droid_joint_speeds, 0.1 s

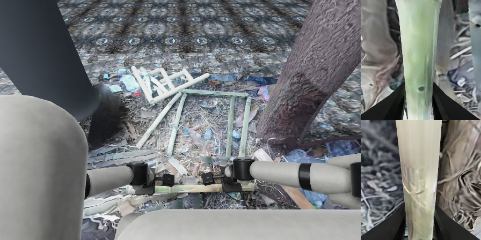R joints -27 33 -73 -84 -17 43 -39, 384 -138 13, 1 -1 -100, 100 3 1, 30. L joints -23 43 -68 -91 -20 40 -37, 375 190 16, 5 1 -100, -100 -2 -5, 30. Torso joints 11. Base. Camera 65 59 749, 70 0 -72, 0 -100 0

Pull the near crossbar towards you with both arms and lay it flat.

[-0.02, 0.02, -0.01, 0.01, -0.02, -0.02, -0.01, 1.00, 0.00, 0.01, 0.00, 0.01, 0.01, -0.01, -0.01, 1.00, 0.000, 0.000, 0.000, 0.00]
